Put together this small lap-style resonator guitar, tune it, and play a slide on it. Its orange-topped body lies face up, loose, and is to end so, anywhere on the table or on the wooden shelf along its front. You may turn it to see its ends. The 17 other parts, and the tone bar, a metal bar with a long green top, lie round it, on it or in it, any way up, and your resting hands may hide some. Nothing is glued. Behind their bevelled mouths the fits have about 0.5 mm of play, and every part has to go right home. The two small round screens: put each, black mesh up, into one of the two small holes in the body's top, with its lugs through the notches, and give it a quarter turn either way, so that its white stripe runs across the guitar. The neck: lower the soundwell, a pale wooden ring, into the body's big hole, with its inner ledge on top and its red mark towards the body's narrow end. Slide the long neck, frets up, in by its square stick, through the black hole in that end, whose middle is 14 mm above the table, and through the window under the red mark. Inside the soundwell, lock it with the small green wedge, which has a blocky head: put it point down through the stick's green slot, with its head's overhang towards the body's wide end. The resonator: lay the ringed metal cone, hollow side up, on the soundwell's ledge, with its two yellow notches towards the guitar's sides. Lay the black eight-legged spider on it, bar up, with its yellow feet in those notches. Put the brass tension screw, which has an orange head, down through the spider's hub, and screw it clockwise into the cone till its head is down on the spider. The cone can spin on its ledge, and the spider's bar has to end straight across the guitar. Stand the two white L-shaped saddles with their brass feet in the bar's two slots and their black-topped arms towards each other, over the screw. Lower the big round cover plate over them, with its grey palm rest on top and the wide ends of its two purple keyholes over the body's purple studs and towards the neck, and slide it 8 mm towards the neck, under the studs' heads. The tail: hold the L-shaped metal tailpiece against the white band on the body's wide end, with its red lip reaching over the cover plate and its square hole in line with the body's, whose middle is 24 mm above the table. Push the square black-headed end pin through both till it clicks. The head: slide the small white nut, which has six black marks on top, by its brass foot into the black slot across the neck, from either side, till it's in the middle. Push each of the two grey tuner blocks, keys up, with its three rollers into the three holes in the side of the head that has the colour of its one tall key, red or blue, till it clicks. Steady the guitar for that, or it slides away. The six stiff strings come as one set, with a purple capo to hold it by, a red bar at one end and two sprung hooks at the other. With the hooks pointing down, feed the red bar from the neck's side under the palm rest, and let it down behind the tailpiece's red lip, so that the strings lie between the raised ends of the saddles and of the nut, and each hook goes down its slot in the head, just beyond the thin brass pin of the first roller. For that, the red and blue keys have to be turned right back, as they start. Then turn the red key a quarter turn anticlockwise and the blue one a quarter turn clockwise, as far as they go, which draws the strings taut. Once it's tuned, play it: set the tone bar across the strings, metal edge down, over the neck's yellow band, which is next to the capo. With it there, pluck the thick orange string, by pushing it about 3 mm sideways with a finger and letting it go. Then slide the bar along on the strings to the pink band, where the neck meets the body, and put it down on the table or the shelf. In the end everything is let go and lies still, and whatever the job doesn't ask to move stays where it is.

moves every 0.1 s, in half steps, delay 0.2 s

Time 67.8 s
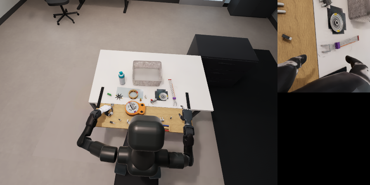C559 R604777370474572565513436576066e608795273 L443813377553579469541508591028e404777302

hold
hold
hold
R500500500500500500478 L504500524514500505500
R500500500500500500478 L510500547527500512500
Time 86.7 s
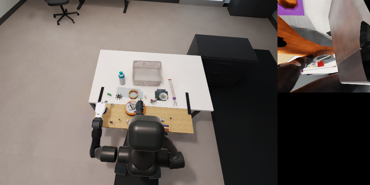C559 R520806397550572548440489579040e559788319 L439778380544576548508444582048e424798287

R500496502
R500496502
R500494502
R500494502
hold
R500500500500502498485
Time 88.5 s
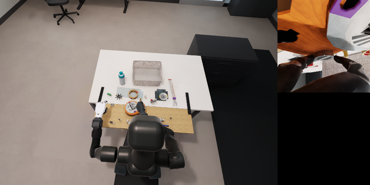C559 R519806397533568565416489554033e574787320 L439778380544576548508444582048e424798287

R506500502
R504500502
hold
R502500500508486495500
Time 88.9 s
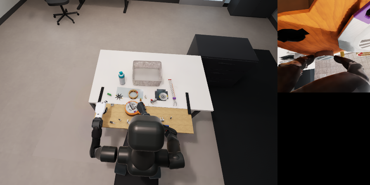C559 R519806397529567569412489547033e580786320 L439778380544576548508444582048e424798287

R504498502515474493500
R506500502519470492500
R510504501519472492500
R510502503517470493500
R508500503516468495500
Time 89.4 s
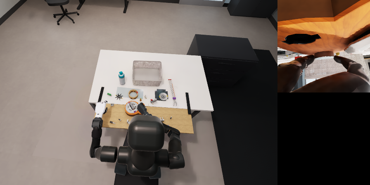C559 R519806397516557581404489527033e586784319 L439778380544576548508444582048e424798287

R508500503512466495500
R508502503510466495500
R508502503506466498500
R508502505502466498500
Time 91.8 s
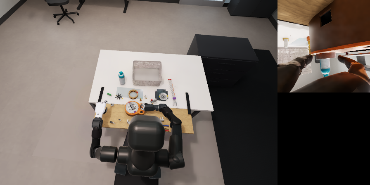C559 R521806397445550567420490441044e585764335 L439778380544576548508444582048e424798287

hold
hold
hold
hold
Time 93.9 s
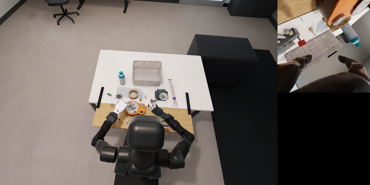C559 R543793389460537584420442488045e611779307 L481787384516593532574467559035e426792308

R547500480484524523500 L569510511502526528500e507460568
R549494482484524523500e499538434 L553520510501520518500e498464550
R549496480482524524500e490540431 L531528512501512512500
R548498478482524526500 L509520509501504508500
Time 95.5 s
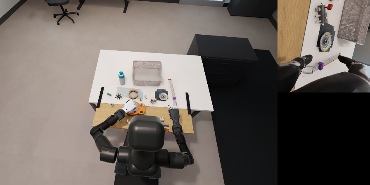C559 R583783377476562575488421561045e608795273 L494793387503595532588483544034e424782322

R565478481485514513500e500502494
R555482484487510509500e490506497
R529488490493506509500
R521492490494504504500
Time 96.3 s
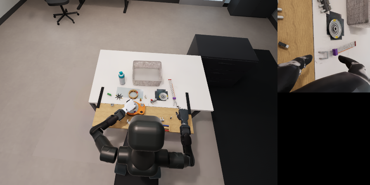C559 R600778372475571566508433574045e609795272 L494793387503595532588483544034e423781322

R512496497
R514494497498502502500
R516494495496502502500e494502506
R514496495e493504509
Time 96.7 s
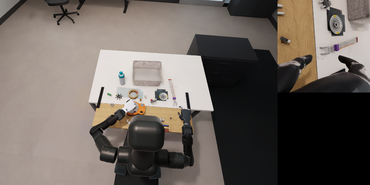C559 R602778371474571565512435575045e608795272 L494793387503595532588483544034e423781322

R508494499
hold
hold
hold
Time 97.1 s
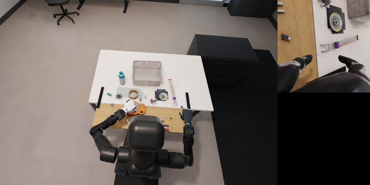C559 R604777370475571565513436575045e608795273 L494793387503595532588483544034e423781322

L500508502
L500514502
L498518502
L496520502
L496520502
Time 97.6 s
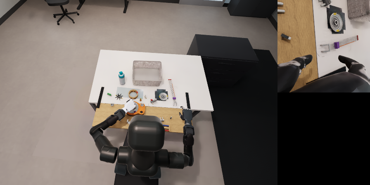C559 R604777370474572565512436576045e608795273 L494794388504594533589482543034e423781322

L498518500
L500514500
L500512500
L498508500
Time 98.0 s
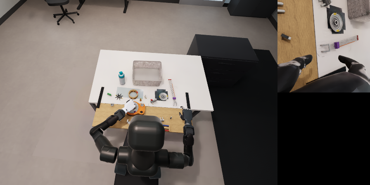C559 R604777370474572565512436576045e608795273 L494796388503594533589482543034e423782321

L498506498
L500504498
hold
hold
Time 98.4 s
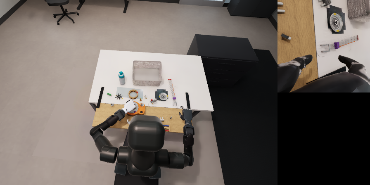C559 R604777370474572565512436576045e608795273 L494797388503595532588482543034e424782321

L500502500500498500476
L500502500500498500476
L500502498498500498492
L500502498498500500492
L498500500500500500492
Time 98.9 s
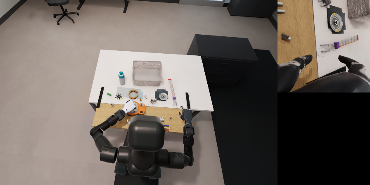C559 R604777370474572565512436576045e608795273 L494797388503594533588482543021e424783321

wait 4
L500476500
L498452502
L498460504
L501472508
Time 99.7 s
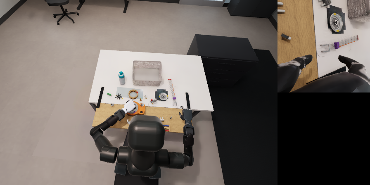C559 R604777370474572565512436576046e608795273 L493796387503596529588483545021e424782321

L502488504
L502492502
L502492502
L502492502
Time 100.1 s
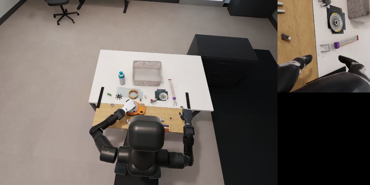C559 R604777370474572565512436576046e608795273 L493793388503595531588483545021e423781322

L502494502
L500496502
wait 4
L479488494504510504490
L459478487508520505490
L431476489511524509490
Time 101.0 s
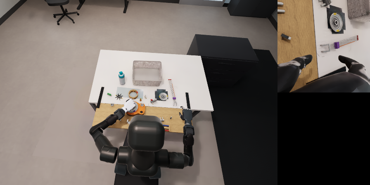C559 R604777370474572565512436576046e608795273 L493792387504595532590482541021e420778322

L419484488509526511490e408418475
L437494495505514510490e433428485
L433504495503514512490
L433504489503524508490
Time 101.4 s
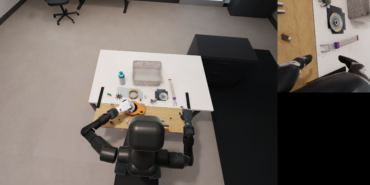C559 R604777370474572565512436576046e608795273 L481788385505593537596485524021e408768318

L437510491499518508490
L429522496496512506490e463438483
L433530487496518504490e465438485
L423536488495518508490
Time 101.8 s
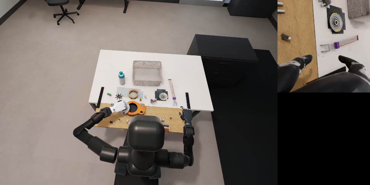C559 R604777370474572565512436576046e608795273 L472788382511592536599486506021e399758314

L423540494494512506490
L431546493492510503490
L439550491490510501490e494478502
L443554490490508503490e499482508
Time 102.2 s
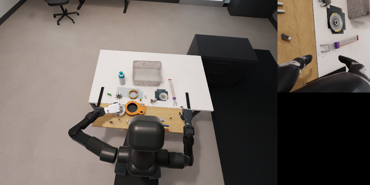C559 R604777370474572565512436576046e608795273 L459794379514593533599487494021e395751312

L452546496494506502490
L460536499496502500490
L478524500
L488526497496500500490e505488514
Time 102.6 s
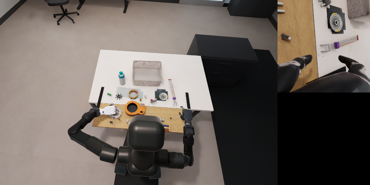C559 R604777370474572565512436576046e608795273 L450803377516595527599487489021e395749313

L490530495e506486520
L488528499498502502490
L488520503
L492514503
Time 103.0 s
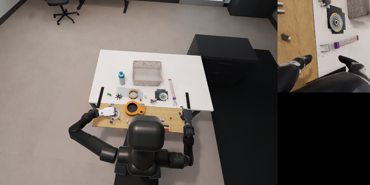C559 R604777370474572565512436576046e608795273 L447808376516596524598487488021e396748315

L496516500e507492515
L498520500e507492517
L496520500
L500516504
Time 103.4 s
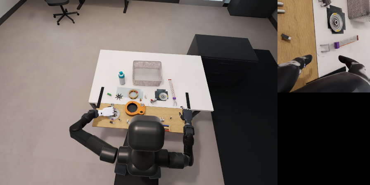C559 R604777370474572565512436576046e608795273 L446811376516596525598487488021e397748316

L498514500
L498512498
L498510498
L498510498
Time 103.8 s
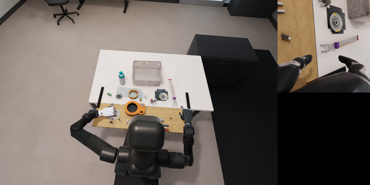C559 R604777370474572565512436576046e608795273 L447811377517595526598486487021e397748318

L498510498
L496510498
L498508498
L498504498
L498504498
L498504498
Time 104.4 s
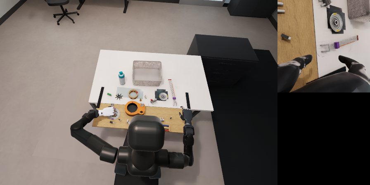C559 R604777370474572565512436576046e608795273 L447811377517595526598486488021e398748318

L498504498
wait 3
L498502500500500500525
L498502500500500500525
L500500498500502500514
L504492502
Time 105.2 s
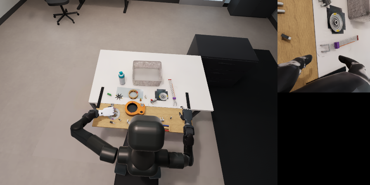C559 R604777370474572565512436576046e608795273 L446812377516596525598487488035e398748318

L504492504
L502494504
L502496502
hold
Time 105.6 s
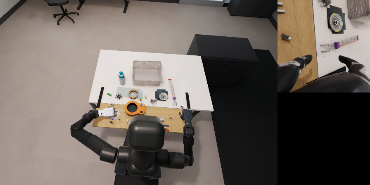C559 R604777370474572565512436576046e608795273 L446813377516596525598487488036e398748318

hold
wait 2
L498474498502496500515
L494450498504494502515
L491450511510482505508
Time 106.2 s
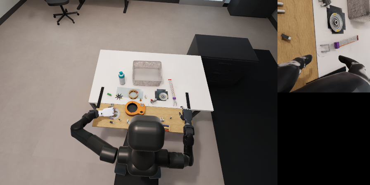C559 R604777370474572565512436576046e608795273 L447812376516596525598487488043e397747317

L490464523517472509500
L494478521517468507500e484482479
L495488516512466505500e489490483
L497496514508466503500
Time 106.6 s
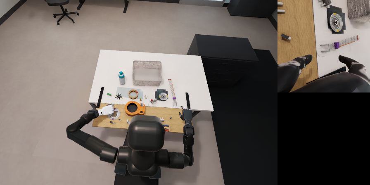C559 R604777370474572565512436576046e608795273 L445803382506592538600492505048e393743313

L497494514506466500500
L499498514504464498500
L501500516502464496500
L503502514498464494500
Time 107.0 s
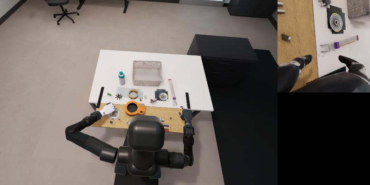C559 R604777370474572565512436576046e608795273 L443802386493590543595493530048e393744311

L505504514495464492500e509546493
L505504516493464493500e511554493
L503510514493464491500
L505510514491466489500
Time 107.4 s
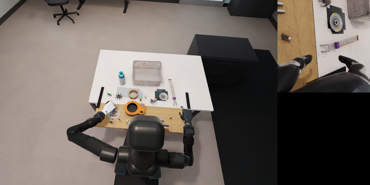C559 R604777370474572565512436576046e608795273 L443801390485591539583491555048e394749311

L505506516489466487500
L503504518487466487500e525550508
L504506520487468487500e531556508
L505508518487468485500
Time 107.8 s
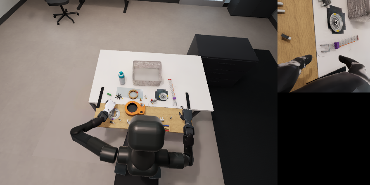C559 R604777370474572565512436576046e608795273 L442803393482595527566491575048e398756313

L503516514483468485500
L501514516481470485500
L502506522483470485500e540540521
L502504522483470485500e544542521
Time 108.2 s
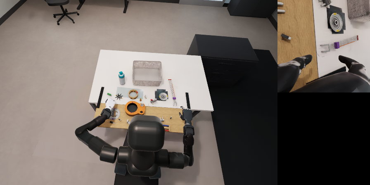C559 R604777370474572565512436576046e608795273 L442806396486598512547496588048e404764316

L506510520480472481500
L505518512485482487500
L503516508494492494500
L502512504496496496500e526536496
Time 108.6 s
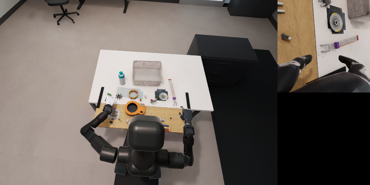C559 R604777370474572565512436576046e608795273 L442808400495600498530503595048e410770320

L502516500494496496500e527542492
L506520500495494492500
L502524494494494496500
L500514496
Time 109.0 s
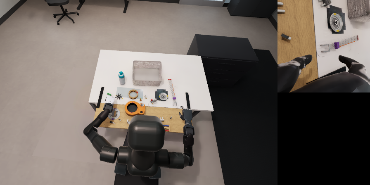C559 R604777370474572565512436576046e608795273 L443809401498600497527504596048e414774321

L500504498e510514495
Le510514495
L502504498
L502506496
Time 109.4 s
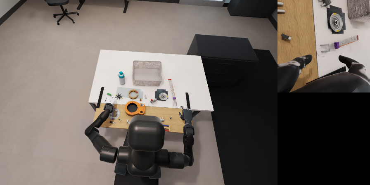C559 R604777370474572565512436576046e608795273 L443810401498600496526504597048e416776320

L500504496
hold
hold
hold
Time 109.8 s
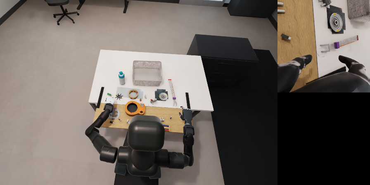C559 R604777370474572565512436576046e608795273 L443810401498600495526505597048e416777320

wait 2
L502506500500502500500
L504512500
L506516500500504498500
L506514500e523530488
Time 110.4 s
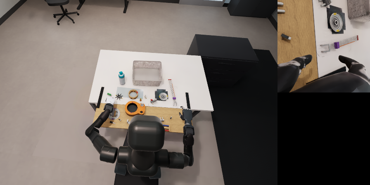C559 R604777370474572565512436576046e608795273 L443811401498600495526506596048e417778320

L502510498e527534488
L504516496
L500520498
L498518500
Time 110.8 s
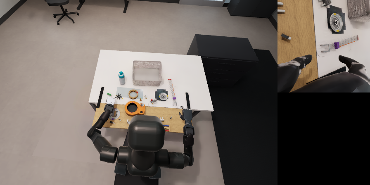C559 R604777370474572565512436576046e608795273 L444814400499600495528505596048e420782318

L500512500e517518493
L500510500e519520492
L502512500
L500514498
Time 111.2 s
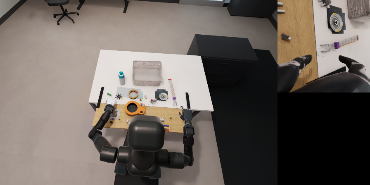C559 R604777370474572565512436576046e608795273 L444816401498600495528505596048e422784317

L500512500
L500512500
L500512502e514514495
L498510500e514512495
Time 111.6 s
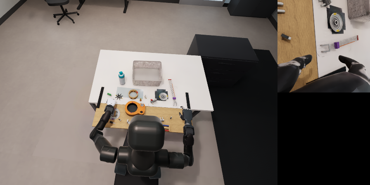C559 R604777370474572565512436576046e608795273 L444818400499600495528505596048e424786316

L500500500500500500500
L500500500
hold
hold
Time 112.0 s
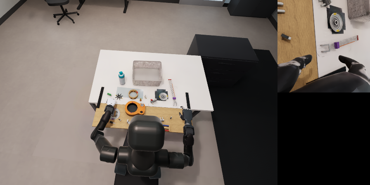C559 R604777370474572565512436576046e608795273 L444818401498600496528504596048e425787316

L500490502500498500500
L498478502498496498500
L498482502
L500490504
L500494502
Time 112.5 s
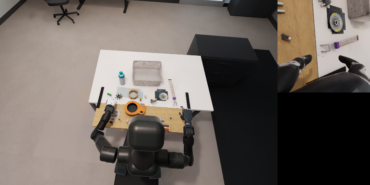C559 R604777370474572565512436576046e608795273 L443818400498600493526507596048e425787316

L500496502
L500496502
L500496502
L500496502
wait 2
L498500500500500500468
L500500500500500500468
L500500500500500500487
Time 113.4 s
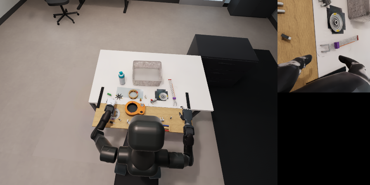C559 R604777370474572565512436576046e608795273 L444817400499600494526506596034e425786317

L500500500500500500489
L500500500500500500489
L500500500500500500489
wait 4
L500478500
L500456500
L500460506
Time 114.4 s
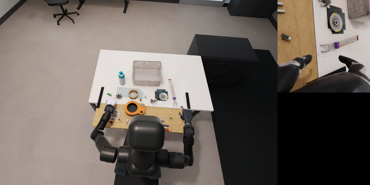C559 R604777370474572565512436576046e608795273 L444816400499600492526508596033e425786317

L500480506
hold
hold
hold
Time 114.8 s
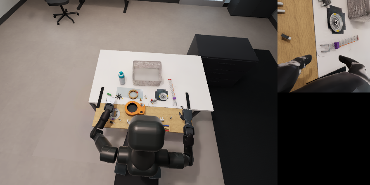C559 R604777370474572565512436576047e608795273 L444811401499600494526506596033e424784319

L523492510504512502490
L546482522506524504490
L562474527508530501490
L567466531512530501490
L552476522510524501490
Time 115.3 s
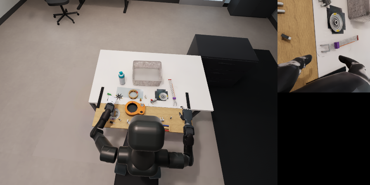C559 R604777370474572565512436576047e608795273 L450808403497600498538503593033e424783320

L556480518508524501490
L563478515508528501490
L559478513506526502490
L561478511506526502490
